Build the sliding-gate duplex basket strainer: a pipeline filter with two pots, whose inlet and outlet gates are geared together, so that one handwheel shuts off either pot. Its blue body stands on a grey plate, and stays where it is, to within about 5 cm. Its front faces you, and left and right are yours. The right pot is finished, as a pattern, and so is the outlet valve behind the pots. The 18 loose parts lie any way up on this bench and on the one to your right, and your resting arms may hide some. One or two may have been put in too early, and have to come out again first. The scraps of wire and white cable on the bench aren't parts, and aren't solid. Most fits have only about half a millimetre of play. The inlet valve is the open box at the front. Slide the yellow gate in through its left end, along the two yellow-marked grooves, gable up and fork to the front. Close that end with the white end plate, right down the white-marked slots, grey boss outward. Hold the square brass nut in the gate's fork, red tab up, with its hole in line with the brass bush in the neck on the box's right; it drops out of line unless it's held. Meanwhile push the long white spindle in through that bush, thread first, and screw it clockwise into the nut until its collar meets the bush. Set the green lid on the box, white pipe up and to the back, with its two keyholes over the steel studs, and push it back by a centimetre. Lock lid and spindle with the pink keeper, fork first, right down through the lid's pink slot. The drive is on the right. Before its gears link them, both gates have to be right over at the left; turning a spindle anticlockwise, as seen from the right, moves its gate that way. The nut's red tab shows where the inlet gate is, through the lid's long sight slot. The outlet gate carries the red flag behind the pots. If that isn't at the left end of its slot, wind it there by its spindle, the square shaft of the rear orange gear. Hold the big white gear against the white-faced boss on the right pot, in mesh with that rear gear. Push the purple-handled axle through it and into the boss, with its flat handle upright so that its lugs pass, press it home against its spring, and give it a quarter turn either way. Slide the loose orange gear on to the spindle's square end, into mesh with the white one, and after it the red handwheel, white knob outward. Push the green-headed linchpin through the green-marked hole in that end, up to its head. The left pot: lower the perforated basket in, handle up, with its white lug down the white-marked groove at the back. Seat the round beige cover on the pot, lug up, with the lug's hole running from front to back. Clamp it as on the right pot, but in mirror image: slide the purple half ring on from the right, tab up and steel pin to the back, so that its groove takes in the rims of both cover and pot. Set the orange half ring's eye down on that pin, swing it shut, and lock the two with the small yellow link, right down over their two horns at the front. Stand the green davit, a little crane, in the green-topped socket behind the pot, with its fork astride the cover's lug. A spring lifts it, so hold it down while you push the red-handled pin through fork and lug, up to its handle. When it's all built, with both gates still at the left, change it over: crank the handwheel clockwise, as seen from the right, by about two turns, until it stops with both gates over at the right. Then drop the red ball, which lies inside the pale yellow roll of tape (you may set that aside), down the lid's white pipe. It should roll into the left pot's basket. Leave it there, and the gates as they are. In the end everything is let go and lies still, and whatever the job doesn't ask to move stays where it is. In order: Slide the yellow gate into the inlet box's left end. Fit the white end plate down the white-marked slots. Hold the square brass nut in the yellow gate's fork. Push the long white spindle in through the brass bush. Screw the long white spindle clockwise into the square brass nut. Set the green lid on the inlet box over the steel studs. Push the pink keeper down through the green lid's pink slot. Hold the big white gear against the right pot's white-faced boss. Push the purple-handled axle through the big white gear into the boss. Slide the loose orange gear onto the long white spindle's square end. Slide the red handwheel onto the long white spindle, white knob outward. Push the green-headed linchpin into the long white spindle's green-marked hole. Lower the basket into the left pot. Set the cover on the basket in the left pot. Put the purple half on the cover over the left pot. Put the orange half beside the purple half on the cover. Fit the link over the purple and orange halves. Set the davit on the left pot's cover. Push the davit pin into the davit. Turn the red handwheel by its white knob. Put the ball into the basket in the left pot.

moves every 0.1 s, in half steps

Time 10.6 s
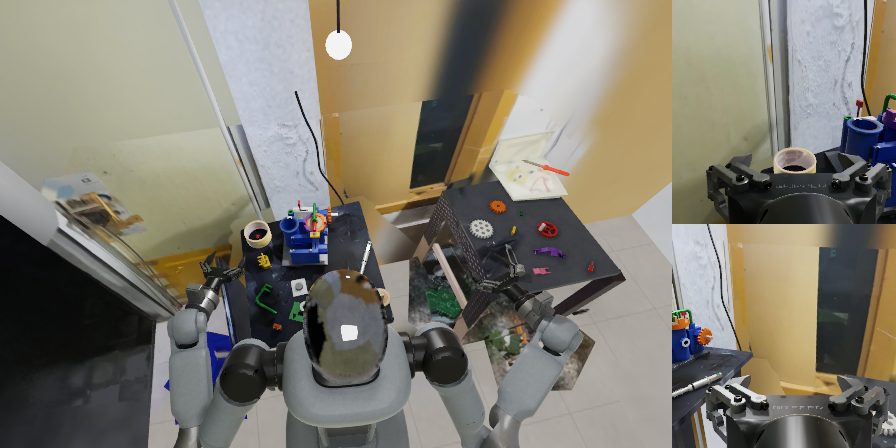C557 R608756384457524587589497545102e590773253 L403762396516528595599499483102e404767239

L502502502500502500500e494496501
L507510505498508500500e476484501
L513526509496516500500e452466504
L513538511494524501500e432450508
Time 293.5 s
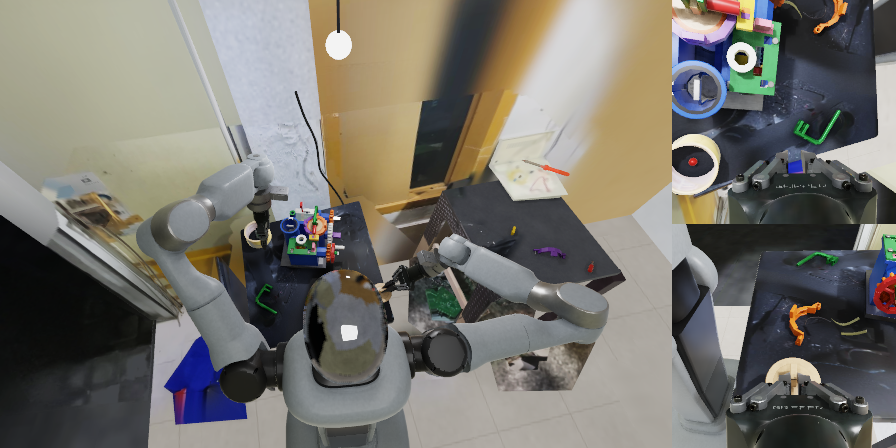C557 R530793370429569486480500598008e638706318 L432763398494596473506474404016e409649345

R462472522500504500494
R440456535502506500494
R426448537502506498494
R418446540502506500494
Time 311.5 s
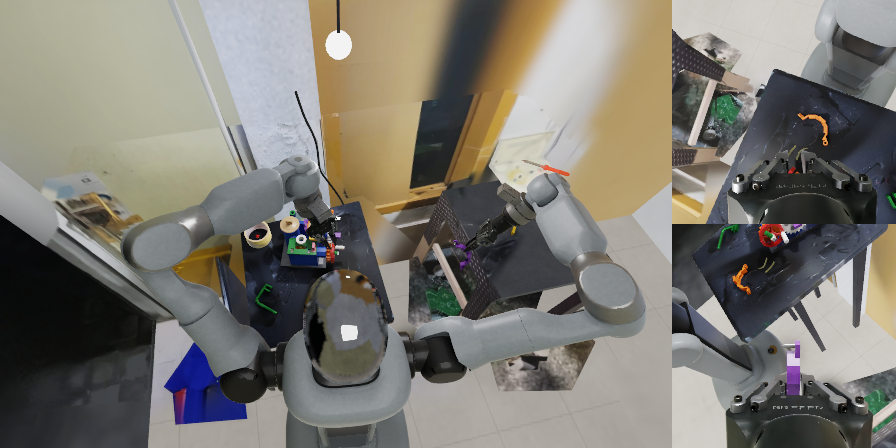C557 R595752389449586490538532587016e627664310 L491735382526596489420516443016e407640331

R494496499
hold
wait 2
R490502501e500500502
R466510504499498508490e501504510
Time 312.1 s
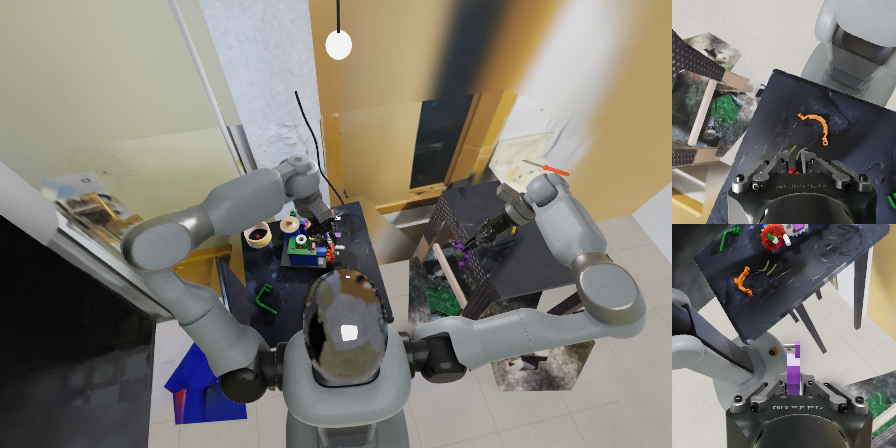C557 R594751389449585490537532587016e627664310 L491735382526596489420516443016e407640331

R428520506500496518490e503512522
R396528506499494526490e505518530
R365528499498494532490e506524538
R344528494496496539490e509532541
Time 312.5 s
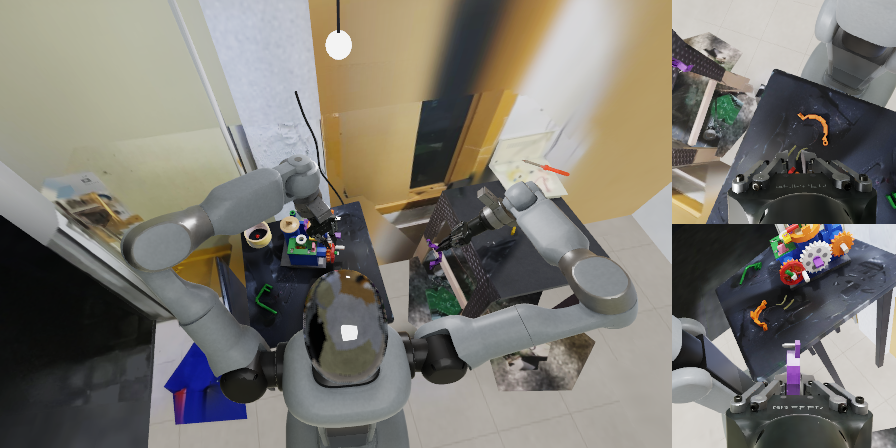C557 R574755391434575489529538588016e628667315 L491735382526596489420516443016e407640331

R329520485493500545490e509538543
R323508480488506550490e509544545
R324496476484512552490e509550543
R334486475478516551490e511556539
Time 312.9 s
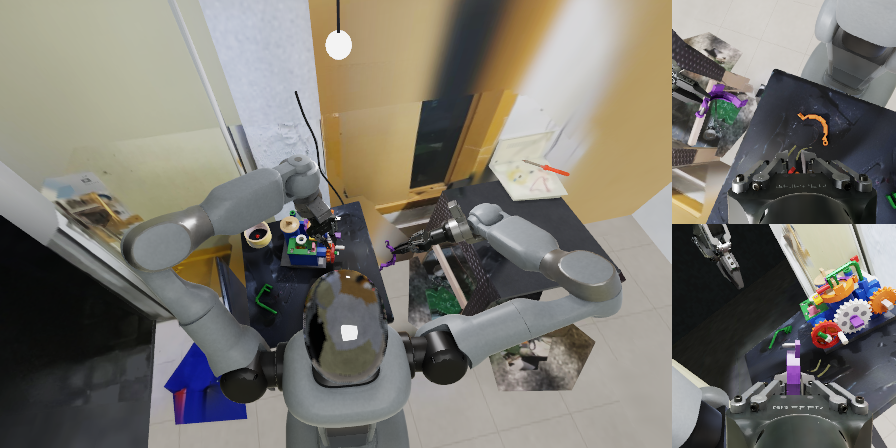C557 R533755389409541491517554583016e630677325 L491735382526596489420516443016e407640331

R350476477471522550490e510558535
R369470483467528546490e509558527
R392474486460530541490e510558519
R411478492456530537490e510558515
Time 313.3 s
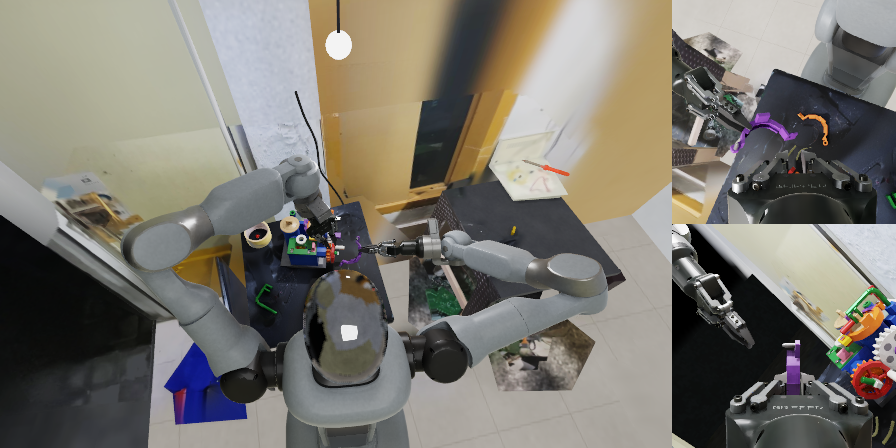C557 R508749389401510507512577563016e632689329 L491735382526596489420516443016e407640331

R431488496455530531490e509554509
R447498496456528523490e508548501
R461506494456524517490e508542497
R471508493459520515490e506536495
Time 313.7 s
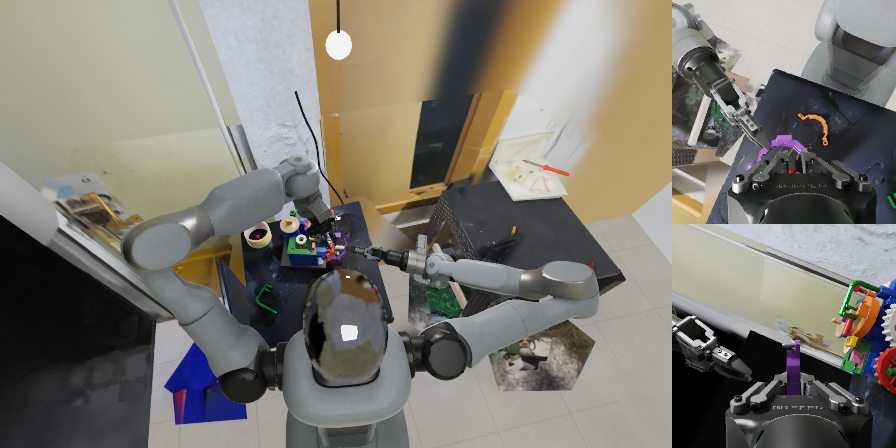C557 R498748389404499526508594533016e634698330 L491735382526596489420516443016e407640331

R479512492467516512490e506528495
R485512492477510507490e504520498
R491508493486506504490e502510498
R498504496494502501490e502504498
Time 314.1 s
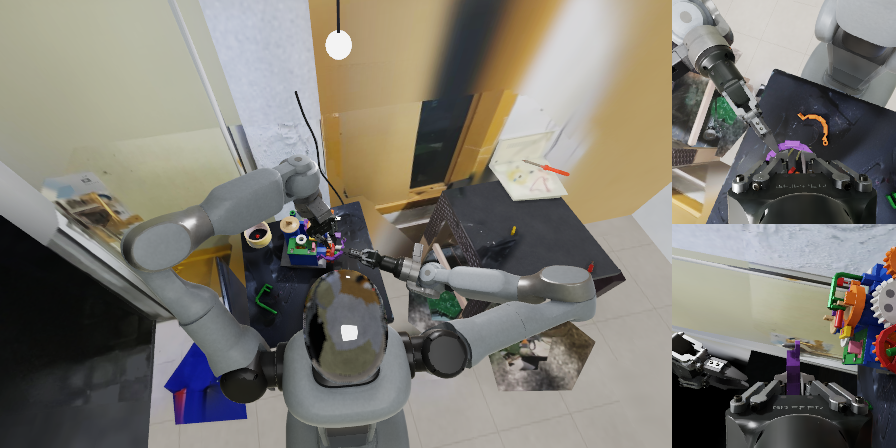C557 R496750388406499533505598519016e635702330 L491735382526596489420516443016e407640331

hold
hold
hold
hold
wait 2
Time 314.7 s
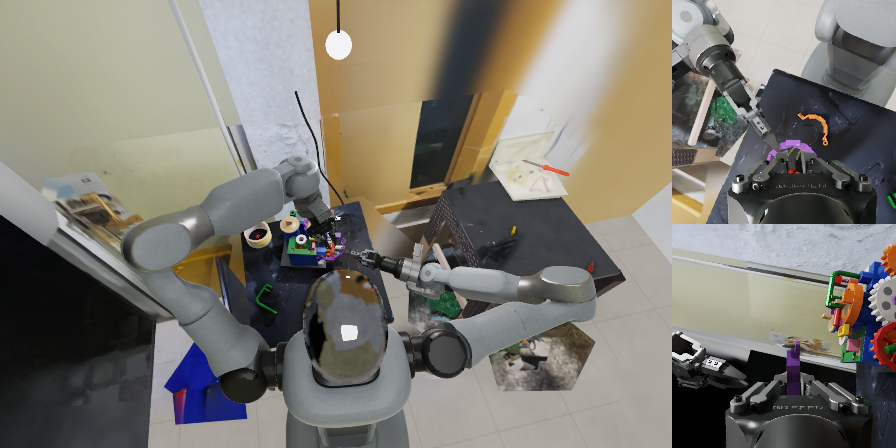C557 R496750388406499533506598518016e635702329 L491735382526596489420516443016e407640331

L506522497500504502517
L510538497500506502517
L507544493498506502512
L504528496
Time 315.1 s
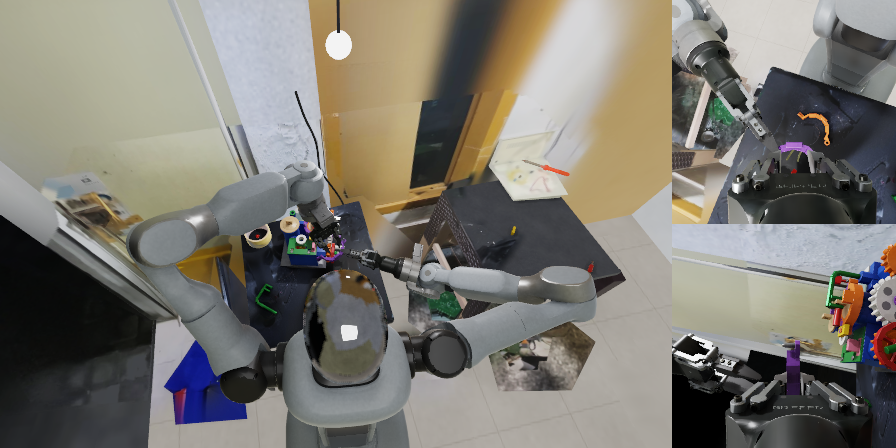C557 R496750388406499533506598518016e635702329 L492740382525596489418515445033e409640333

L504522496
L506522497
L504522496
L504518496
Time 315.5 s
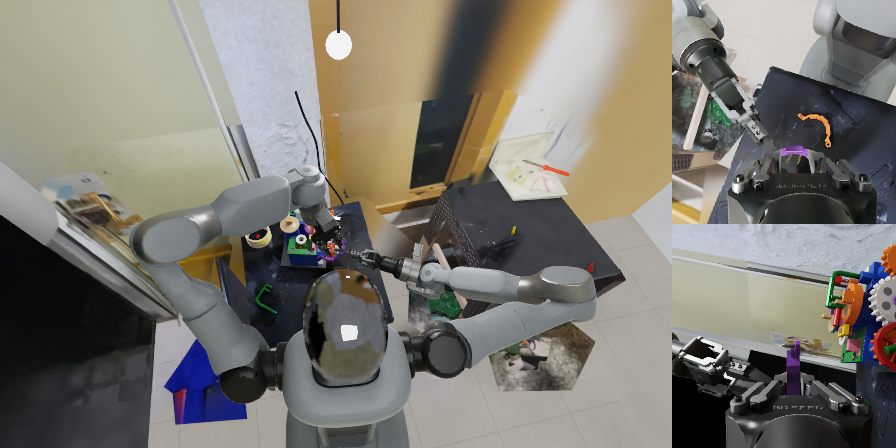C557 R496750388406499533506598518016e635702329 L493744382525596489418515445033e410641335

L504516498
L504516498
L502518496
L502512496
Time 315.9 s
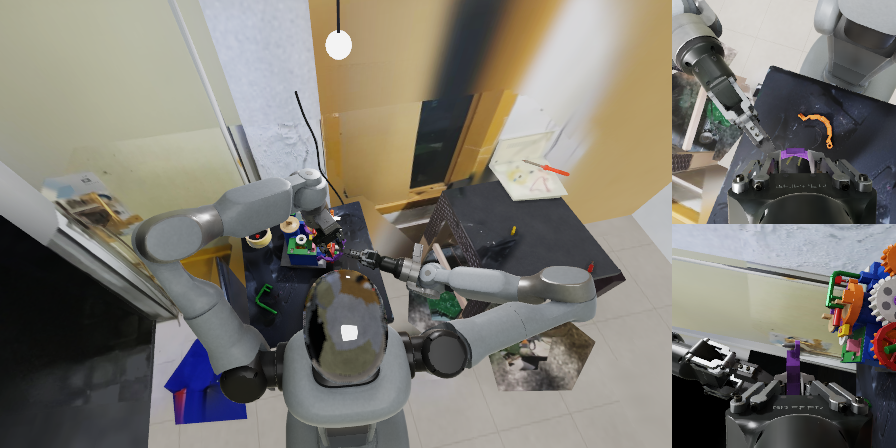C557 R496750388406499533506598518016e635702329 L494747381525596489418515445033e410641336

L500508498
L502506500
L500506500500500500474
L500504498500500500474
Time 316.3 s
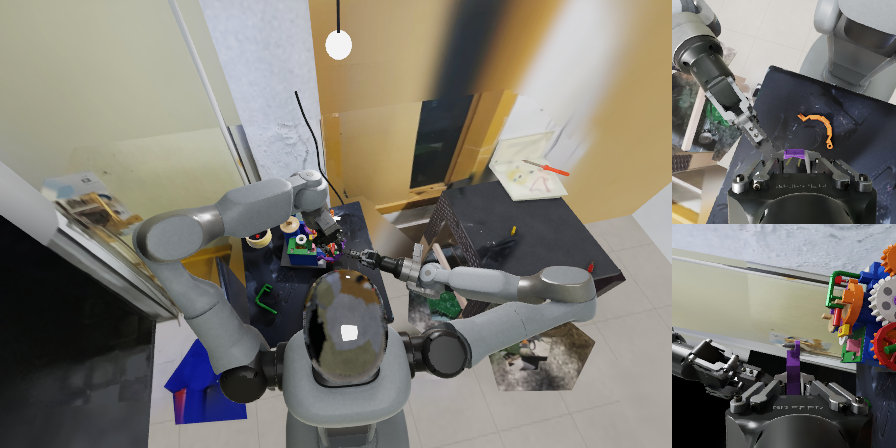C557 R496750388406499533506598518016e635702329 L494748381525596489418515445025e410641336

L500502498498500500484
L500502498498500500487
L500502500500500500487
L500502498500500500487
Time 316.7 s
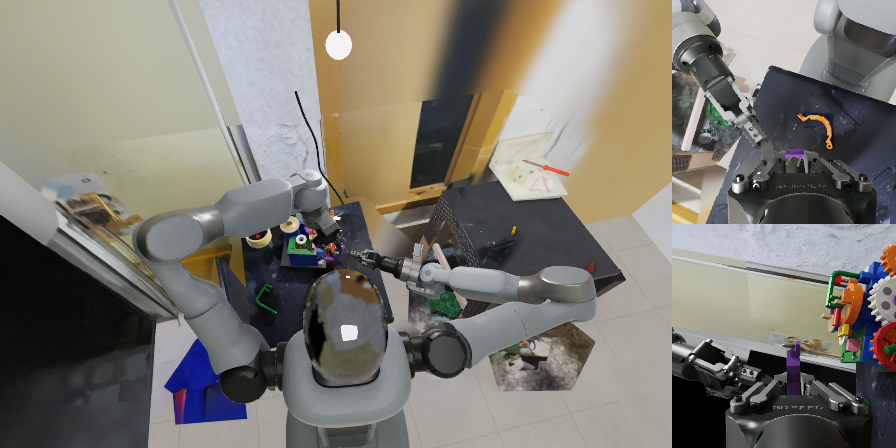C557 R496750388406500533506598518016e635702329 L494748381525596489418515445021e410641336

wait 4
R500498500500500500514
R500498500500500500513
R500498500500500500511
hold
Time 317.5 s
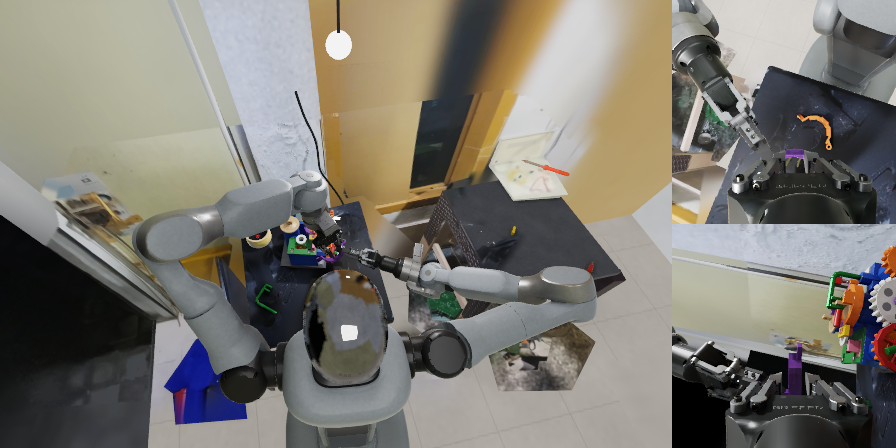C557 R496750388406499533506598518028e635702329 L494748381525596489418515445021e410641336

hold
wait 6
L491494513498490500490
L481490526496482500490
L465486546496476498490
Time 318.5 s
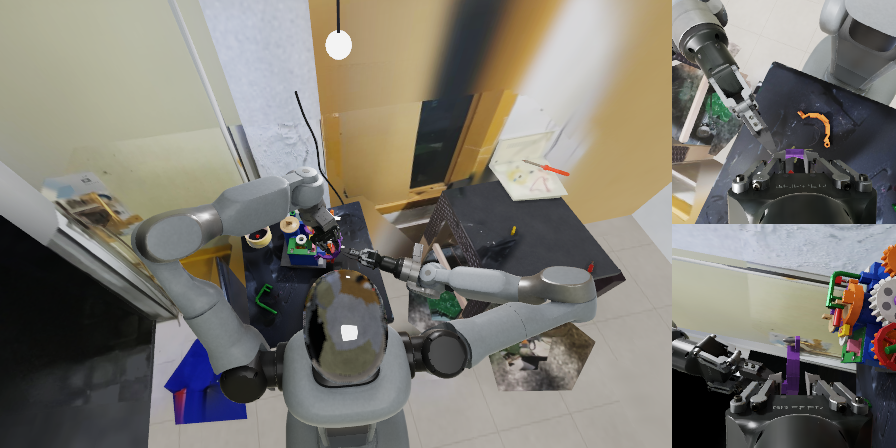C557 R496750388406500533506598518028e635702329 L492747383525596489421514440021e410642336

L456486555494472499490
L458488553494474499490
L460492553496476498490
L456494555496476498490
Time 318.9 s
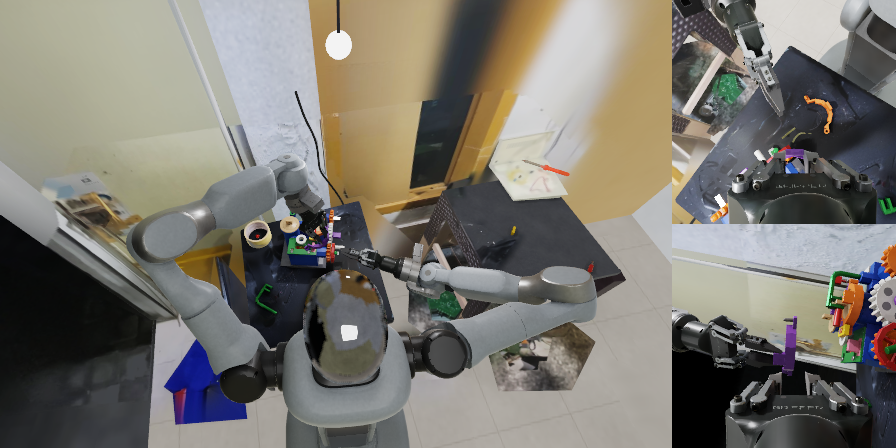C557 R496750388406500533506598518028e635702329 L482745395529595489435511425021e407644337

L452496558496476498490
L468496540498484500490
R506500497 L468500540498484500490
R513500494 L463502549496480498490
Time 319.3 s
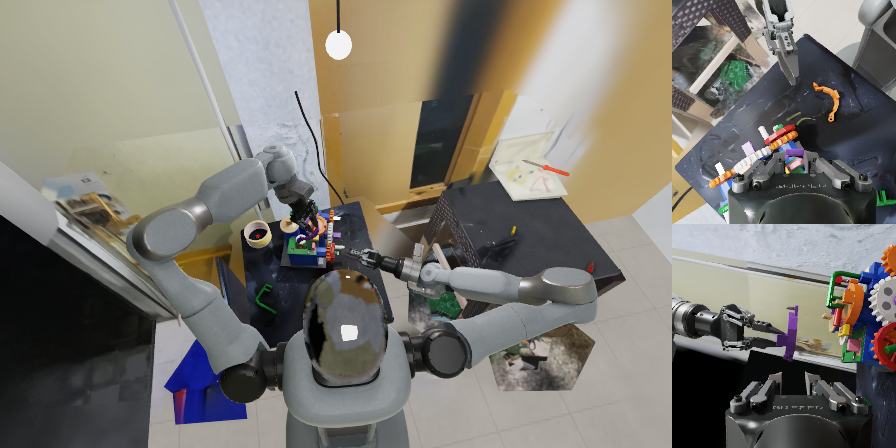C557 R496750388406499533506598518028e635702328 L475745404530595491446509417021e405646339

R517502494 L450504558496476498490e503508512
R512502499 L468502540498484498490e509500505
R527482493 L470508540498484500490
R547464485 L465514548496480500490
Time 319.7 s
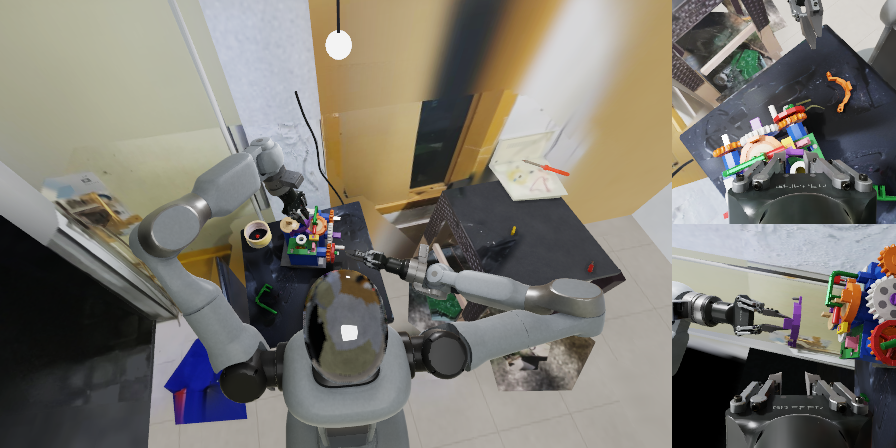C557 R501748386405500532506598517028e638704319 L468746413532594492458507410021e406648341

R559452485 L456520555496474500490
R535468492 L474510537498484500490
R523510509498506498500 L480522535498482498490
R521548512493504491500 L480534539496476498490
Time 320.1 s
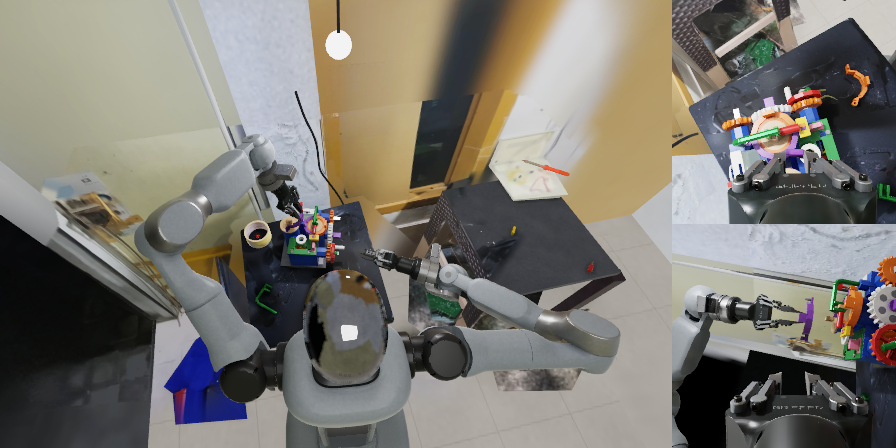C557 R508746385406502534508598516028e640710303 L462750421533594495472505404021e406651345

R524558515491506489500 L474540537494476501490
R515534510495504494500 L487520524498488500490
R511528505496502496500 L500520514498490500490
R509532505495502494500 L505526509498488498490e511502509
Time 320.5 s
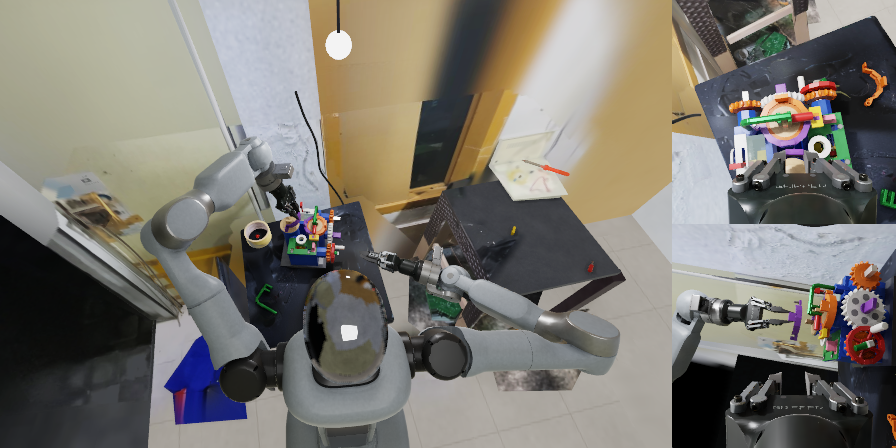C557 R511752386407507536512599512028e640710302 L460755425534594496481502402021e407654349

R509534505495502494500 L503532506498488498490e511502509
R507526505498502496500 L498526504498490500490
R506522503498502496500 L502520502498492500490
R504518502 L504516502
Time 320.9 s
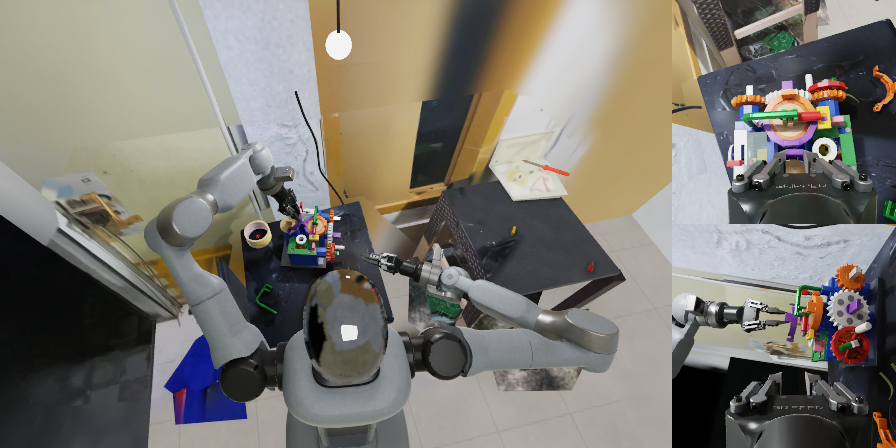C557 R512758387408510537515598510028e640710304 L461760427535594497489501401022e408655350

R504518502498502496500 L502514502498496500490
R504516502 L502514502
R502512502 L500512504500496500490
R502512502498502498500 L500510504500494500490
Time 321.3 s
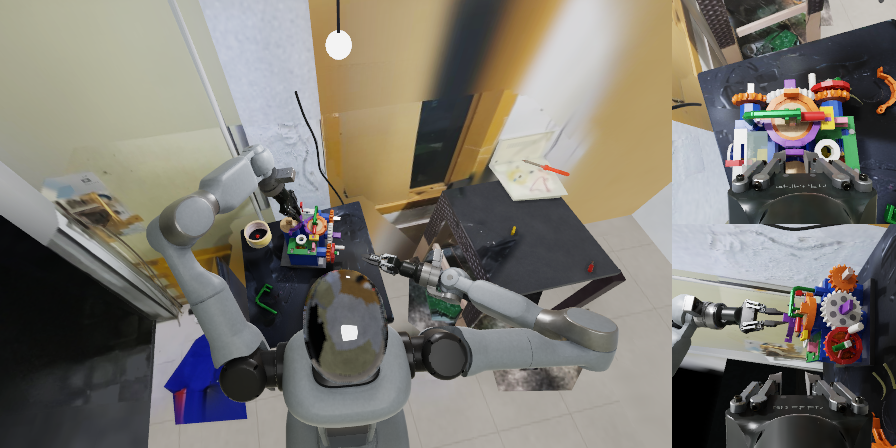C557 R513760388408512538517598509028e640710304 L461763427535594498492500400022e409656351

R504514502 L500510500
R502506500 L500508498
R502504500
hold
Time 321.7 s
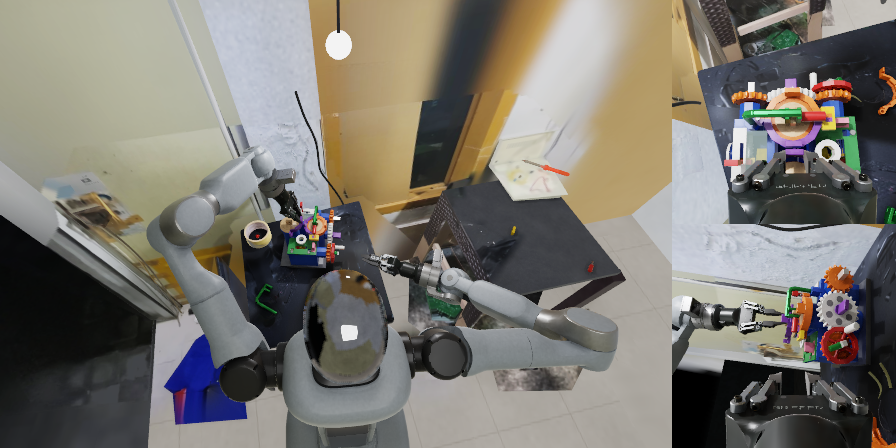C557 R513761388409513538517598508028e640710304 L461764427535594498493500400022e408656351

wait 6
L498502500
L496504500500498500490
L496510500
L500514500
L502512500
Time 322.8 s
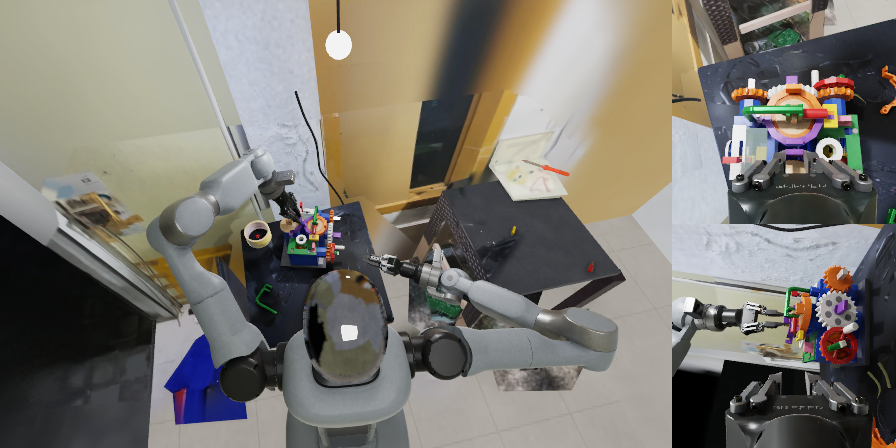C557 R513762388409513538517598508028e640710304 L461766427535594498494500400022e408657352

L500510500
L500512500
L500512500
L500508498
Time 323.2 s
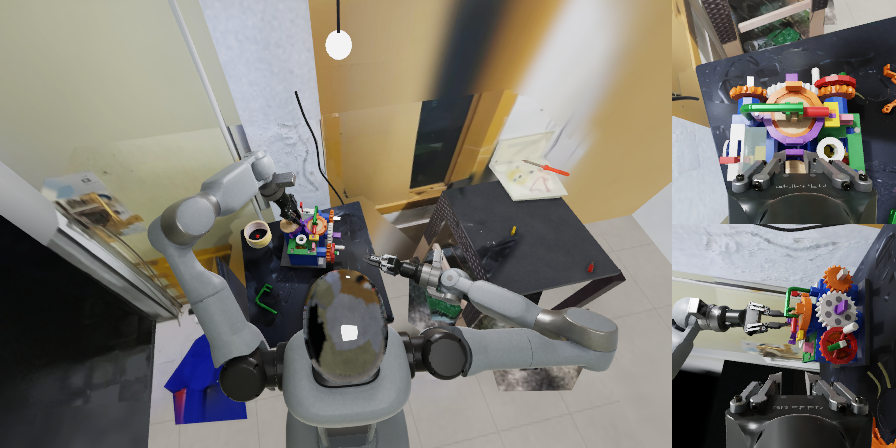C557 R513762388409513538517598508028e640710304 L461768427535594498494500400022e408658353

L500506500
L500506500
L500506500
hold
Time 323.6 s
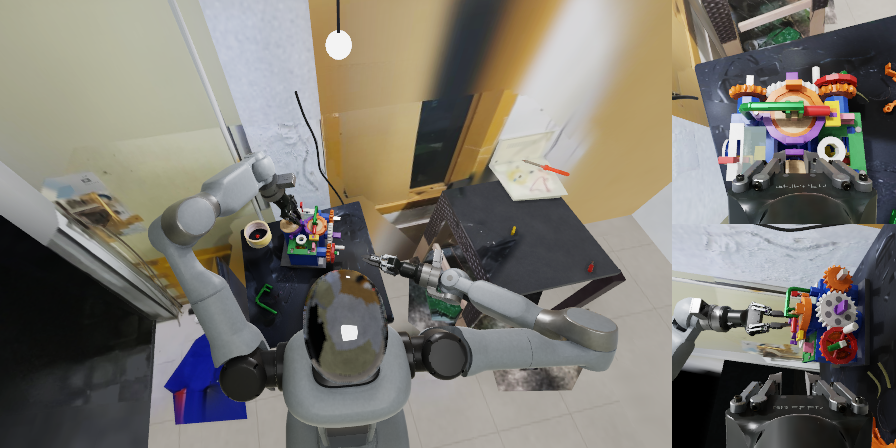C557 R513762388409513538517598508028e640710304 L461769427535594498494500400022e408658353

L502500500
L498498500
L496498500
L492498501
L492498501
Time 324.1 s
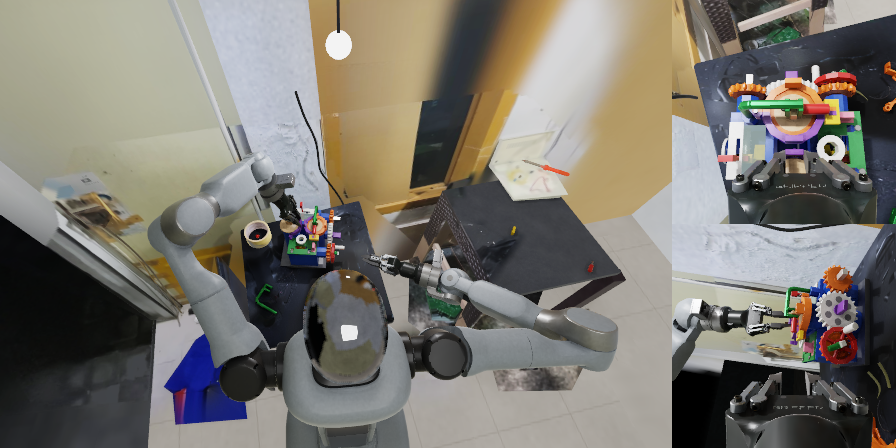C557 R513762388409513538517598508028e640710304 L460769427535594498494500400022e408658353

L490498501
L488498501
L490500501
L492500503
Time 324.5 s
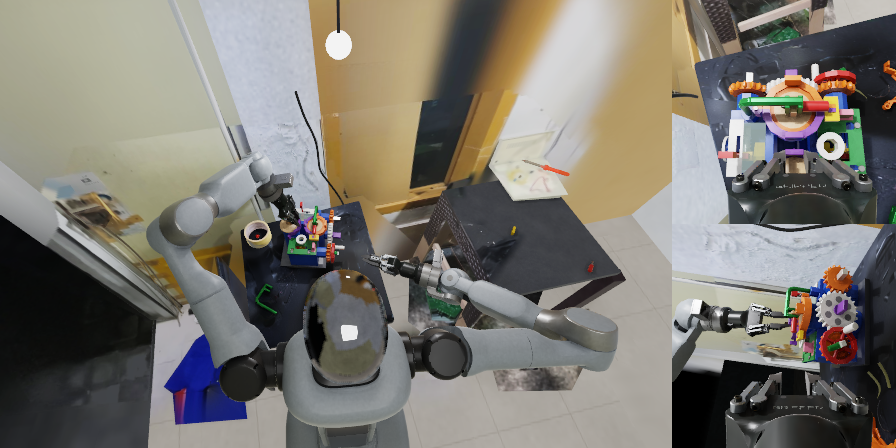C557 R513762388409513538517598508028e640710304 L459769427535593498494500400022e407658353

L496500500
L496500500
L496500500
L496500500
L496500500
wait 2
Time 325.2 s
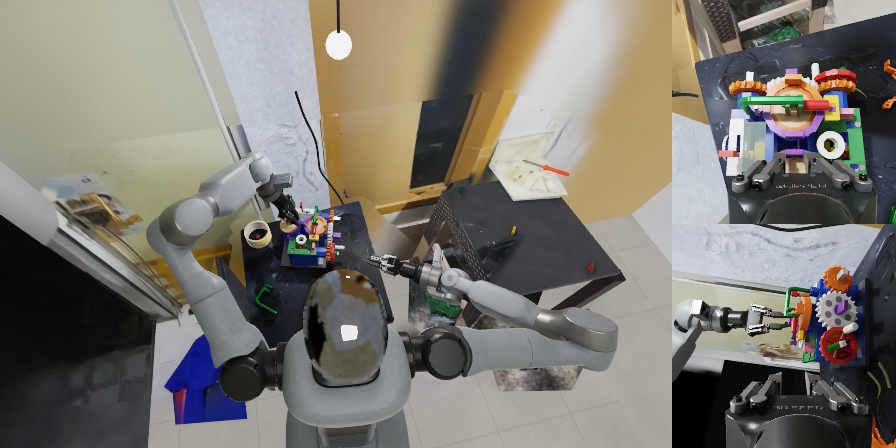C557 R513762388409513538517598508028e640710304 L459769427535594498494500400022e407658352

L498500500500500500514
L498500500500500500511
L500500500500500500508
L504498502
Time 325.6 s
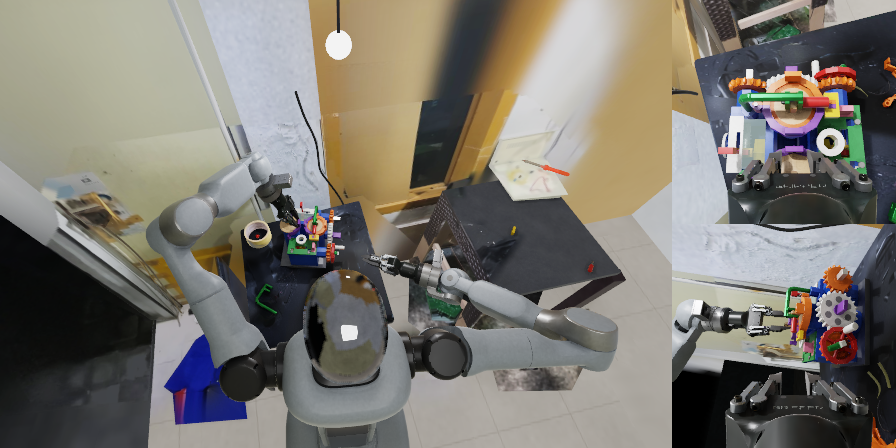C557 R513762388409513538517598508028e640710304 L458770427535594498494500400031e407658352

L504496502
L504498502
L504498500
L500484500
L494470501
L487450506
L481438506
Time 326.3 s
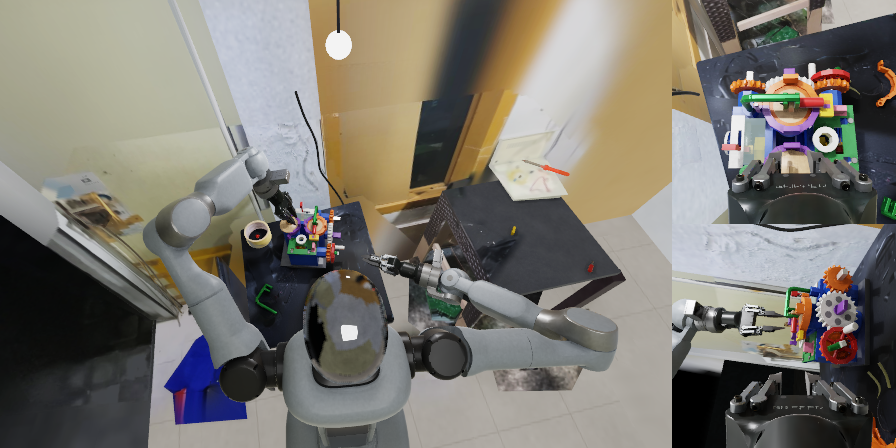C557 R513762388409513538517598508028e640710304 L456763427535594497494499400031e406656350

L497458490504516502500
L513486474506532503500
L529504456504538504500
L533504454507538505500
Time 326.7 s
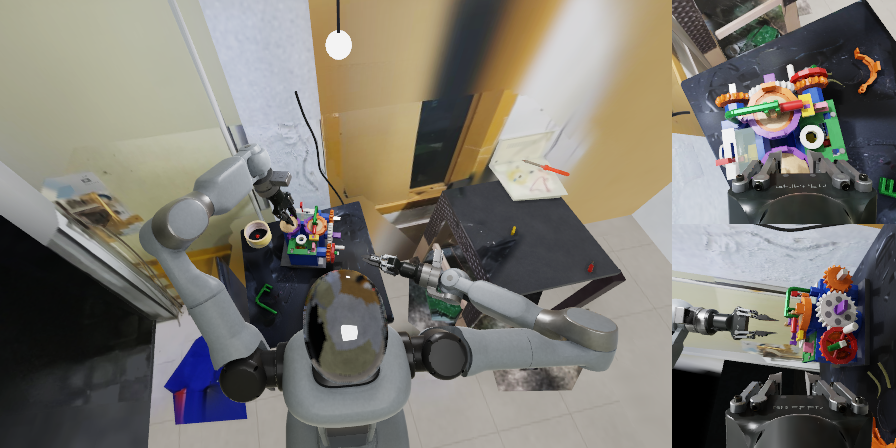C557 R513762388409513538517598508028e640710304 L457760422531595494473503404031e407653348

L536506450507538505500
L538510445506540503500
L538516441506540503500
L539518439507538505500
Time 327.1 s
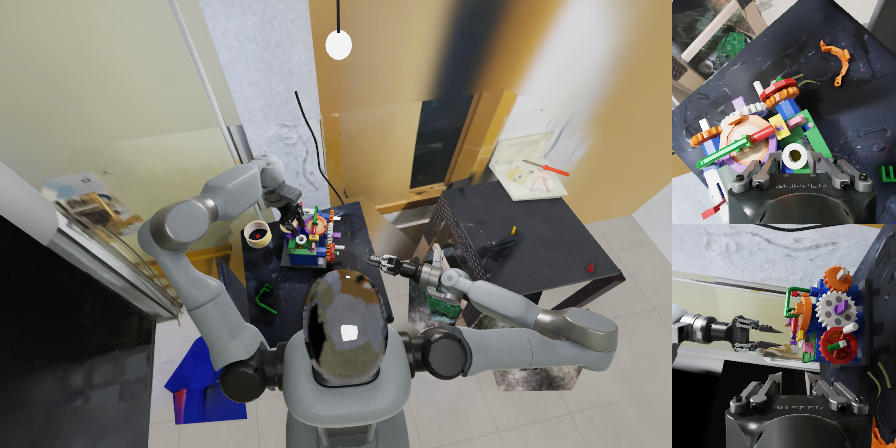C557 R513762388409513538517598508028e640710304 L463763411525597492447507416031e409650345

L541518435505538506500
L541520433504538504500
L527512459502524502500
L527514457502522502500
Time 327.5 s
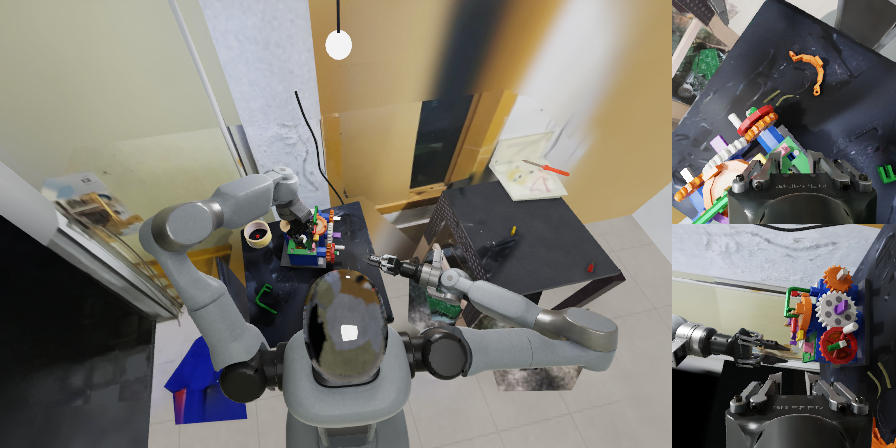C557 R513762388409513538517598508028e640710304 L469767401520598490430507429031e411647344

L531520452506530503500
L529516454502524504500
L527516455502524504500
L532522450506532503500e504500504
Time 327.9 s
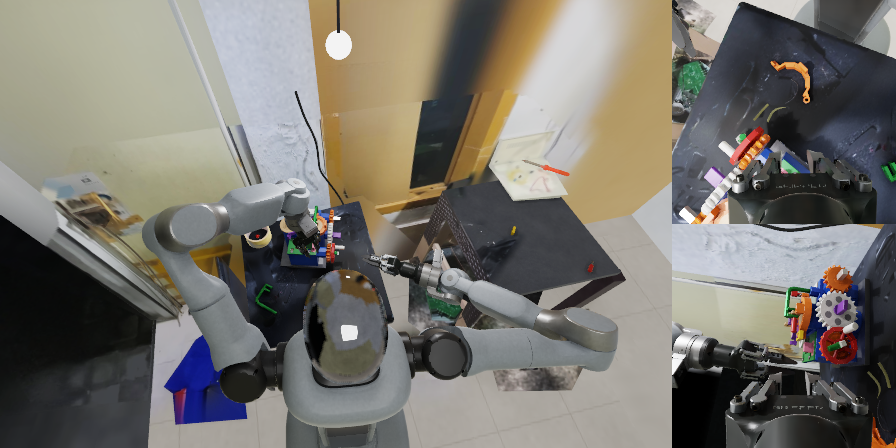C557 R513762388409513538517598508028e640710304 L473770394516598491419507442031e413645343

L529516454502524502500e498506504
L527520455502524502500
L529526450504532504500
L527520453500524502500
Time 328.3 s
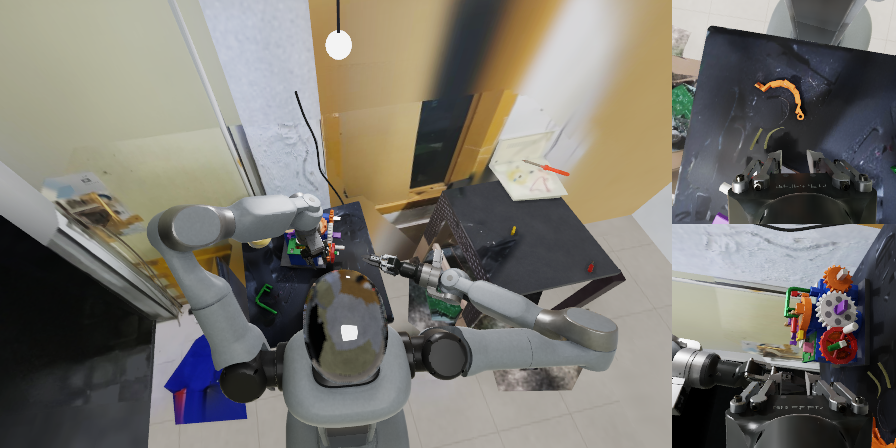C557 R513762388409513538517598508028e640710304 L479775384511599492408507462031e415645345

L525522457502524502500
L531530452506532503500e508514519
L525522455502522504500e498518520
L523522455500524504500
